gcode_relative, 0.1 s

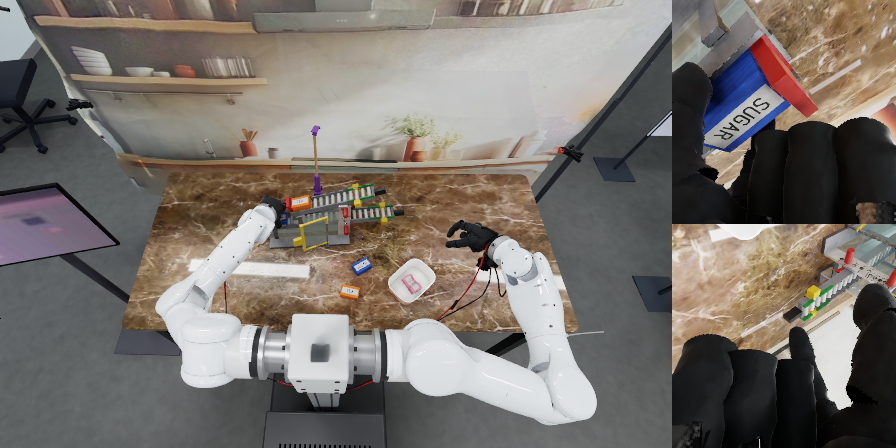R 396 -382 268, 13 93 -34, -84 28 47, 45, tips -3 -112 212, 8 -173 198, -24 -127 100, -12 -128 91, 9 -120 81. L 565 211 105, 1 -6 -100, 100 10 0, 47, tips -36 114 206, -22 170 200, -28 125 101, -16 123 93, 2 118 87. Camera -164 -33 1264, 53 1 -85, 3 -100 0

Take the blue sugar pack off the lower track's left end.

T1 G91 G1 X0.0 Y0.0 Z0.0 A0.0 B0.0 C0.0 S47.6
T2 G91 G1 X-1.9 Y-0.5 Z12.4 A0.0 B0.0 C0.0 S36.7
T2 M100 (thumb) 5.3 4.4 -0.7
T2 M100 (index) 2.9 -4.6 -1.6
